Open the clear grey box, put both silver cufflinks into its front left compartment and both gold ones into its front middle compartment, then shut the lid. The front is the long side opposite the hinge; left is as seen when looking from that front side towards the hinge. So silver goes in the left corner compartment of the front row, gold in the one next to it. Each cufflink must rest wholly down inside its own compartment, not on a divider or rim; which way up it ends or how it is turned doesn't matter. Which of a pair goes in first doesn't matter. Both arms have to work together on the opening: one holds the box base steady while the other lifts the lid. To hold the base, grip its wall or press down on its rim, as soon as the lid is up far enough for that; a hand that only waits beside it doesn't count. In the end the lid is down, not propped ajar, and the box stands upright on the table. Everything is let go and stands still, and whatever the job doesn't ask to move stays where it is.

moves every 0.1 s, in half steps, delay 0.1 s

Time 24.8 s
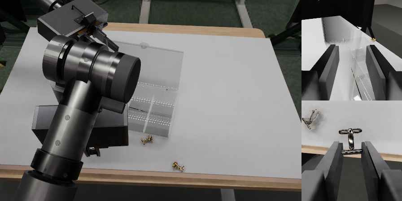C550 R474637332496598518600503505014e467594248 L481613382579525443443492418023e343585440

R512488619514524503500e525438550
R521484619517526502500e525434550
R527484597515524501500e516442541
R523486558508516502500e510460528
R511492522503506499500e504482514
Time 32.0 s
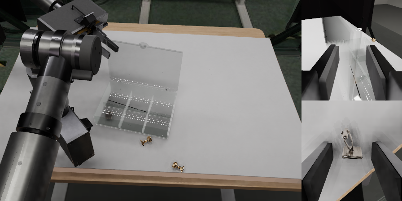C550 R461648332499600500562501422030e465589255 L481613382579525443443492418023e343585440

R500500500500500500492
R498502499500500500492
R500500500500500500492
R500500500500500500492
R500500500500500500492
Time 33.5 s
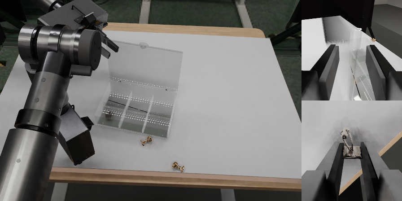C550 R461645332500600499561500421013e465589255 L481613382579525443443492418023e343585440

R498478504503494499500
R502478501507484495500
R504480500509476491500
R504492497505486496500
hold
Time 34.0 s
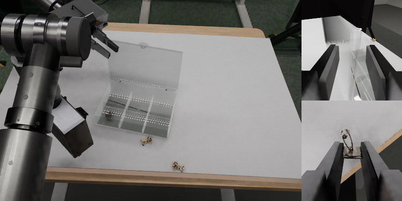C550 R461639333503600505571501429013e466588254 L481613382579525443443492418023e343585440

hold
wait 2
R503498504e499500502
R510496515504492497500e498498504
R519494531508484498500e497496505
R527490542511478497500e493496508
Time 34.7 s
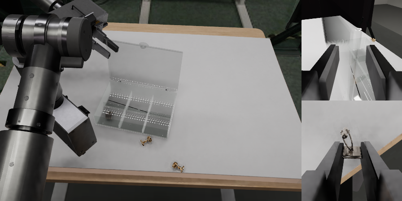C550 R463639335504600508576502435013e466588255 L481613382579525443443492418023e343585440

R535488549514474496500e492494510
R540488552515472494500e491494511
R543488551512470491500e491492513
R544486549512468491500e491490513
R539488545510470490500e491492511
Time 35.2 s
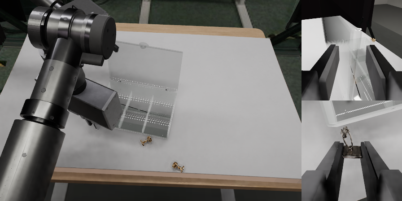C550 R475636349507597522592502461013e464587257 L481613382579525443443492418023e343585440

R536490538509474489500e491492511
R531492531508478490500e492494510
R522496521504484493500e496494507
R514498512502490496500e497496505
R504498505e499498502
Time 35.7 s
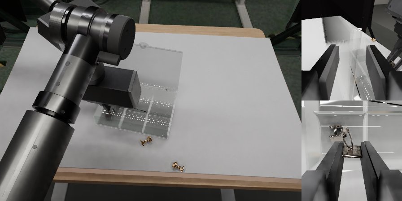C550 R482634356510595528597496478013e462585259 L481613382579525443443492418023e343585440

hold
hold
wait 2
R500510500
R500518500
R499522497500502500500
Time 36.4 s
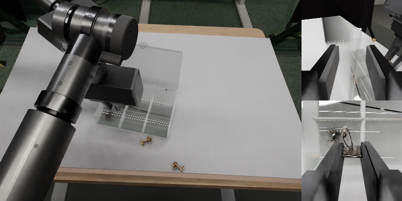C550 R483634357510595529598496479013e462585259 L481613382579525443443492418023e343585440

R498522499
R498522499
R499520497500502500500
R499514497
R498506499
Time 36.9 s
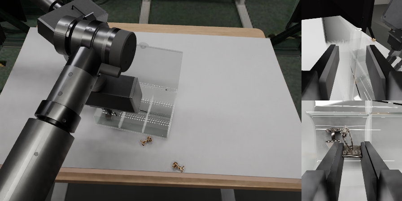C550 R482639357510595530597496478013e461587258 L481613382579525443443492418023e343585440

hold
R500502500500500500514
hold
R500500500500500500494
R500500500500500500492
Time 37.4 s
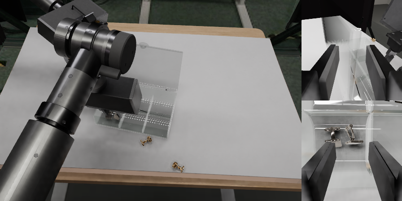C550 R482640357510595530597496478021e461587258 L481613382579525443443492418023e343585440

hold
hold
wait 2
R499488502
R498478504
R493476505
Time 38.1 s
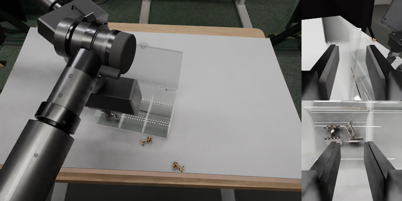C550 R482639356510595528597496478019e461587258 L481613382579525443443492418023e343585440

R485476506e511488506
R483476506500500500513e508488507
R489476503499500497513
R491486504
R498496504
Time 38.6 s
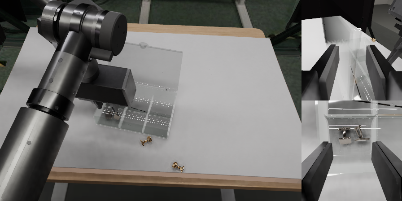C550 R479634358510595529597496477032e462585260 L481613382579525443443492418023e343585440

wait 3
R501498498e500500500
R508498498498496499500e500500500
R517498498499492497500e502498501
R523496495497490496500e502498501
R530496491496488495500e502496501
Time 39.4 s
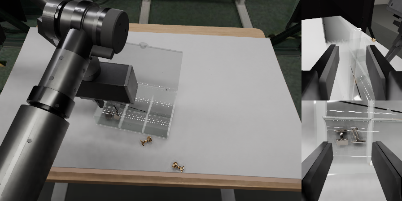C550 R481633357511595528598494482032e462584260 L481613382579525443443492418023e343585440

R535496490497486494500e502496501
R542494486495482493500e502496501
R545496484494480494500e502494501
R547498480494478494500e504494502
R549500477492476493500e504494502
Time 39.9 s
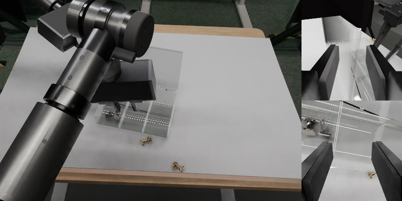C550 R493632354513596525599486503032e462583261 L481613382579525443443492418023e343585440

R548502474491476495500e504492502
R546504470491474495500e504492502
R547506469489472494500e506492501
R545506468489470496500e508490502
R541508463489470499500e506490501
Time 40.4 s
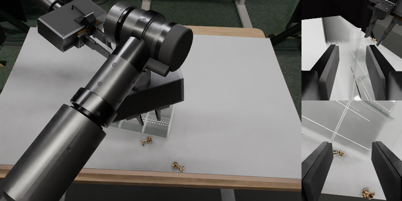C550 R505633346513597520594482528032e463581261 L481613382579525443443492418023e343585440

R536510463491472500500e504492500
R532514463490472501500e506492501
R529516464490470501500e506490501
R524514465490470501500e506492501
R521514466492472502500e507492499
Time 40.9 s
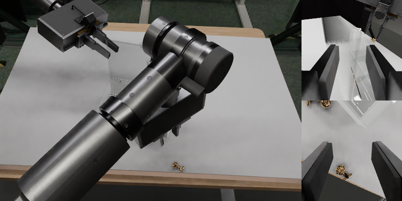C550 R514637336509599513581485557032e464579261 L481613382579525443443492418023e343585440

R517514468493476505500e507494499
R514514471494478503500e507494499
R509510475494478503500e504496500
R507510479495482504500e504496500
R506506485498486504500e503498499
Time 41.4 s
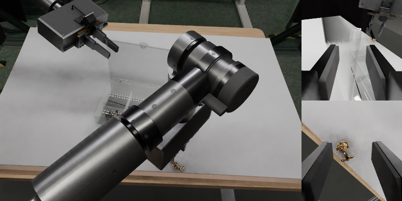C550 R518640329504600507565492575032e466578261 L481613382579525443443492418023e343585440

R504504489499490502500e501500498
R502504492e501500498
R502500496e502498501
hold
hold
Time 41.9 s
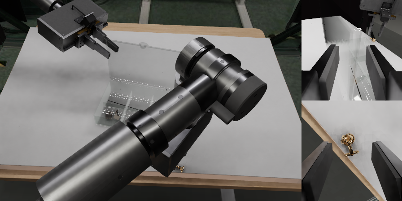C550 R519641327502600507561493579032e466578261 L481613382579525443443492418023e343585440

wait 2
R496512500496496498500
R493522501495492497500
R493524501496492498500
R493522501496492498500
R494516499496496498500
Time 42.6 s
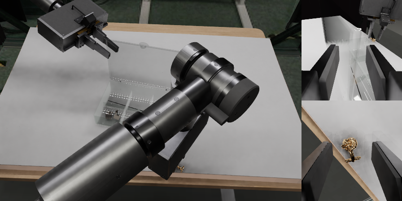C550 R518645327504600505557494582032e466578261 L481613382579525443443492418023e343585440

R496510498e511504492
R500508500e515504490
R507508495
R504504497
R501502498500500500495
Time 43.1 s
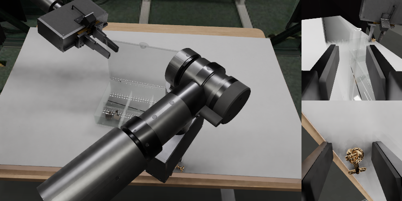C550 R517648326504600503555495583032e467579260 L481613382579525443443492418023e343585440

R501502498499500502495
R501500498500500500492
R500498500500500500492
R500500500500500500492
R500500500500500500492
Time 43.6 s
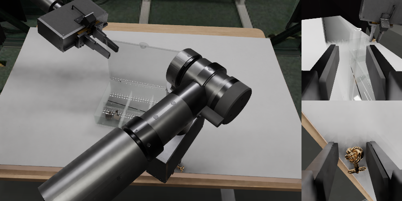C550 R517648326504600503555495583021e467579260 L481613382579525443443492418023e343585440

R500500500500500500492
R500500500500500500493
R500500500500500500494
R500500500500500500495
R500500500500500500495
